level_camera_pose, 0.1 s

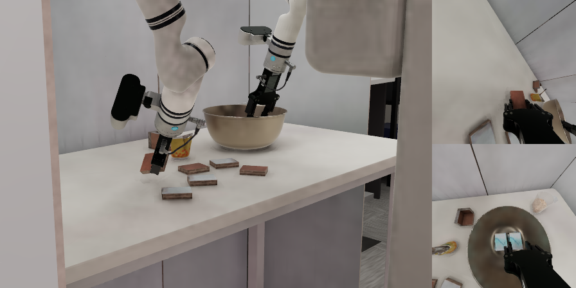R 109 244 1524, -26 91 31, 77 0 64, 46. L -115 274 1154, -23 64 73, 20 -70 68, 42. Camera 326, 0 21 98, 100 0 0
R527561631474591531577500564046 L471568539477564573520430568042

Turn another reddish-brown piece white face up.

R527561631474591531577500564045 L471567539476562575479421558036
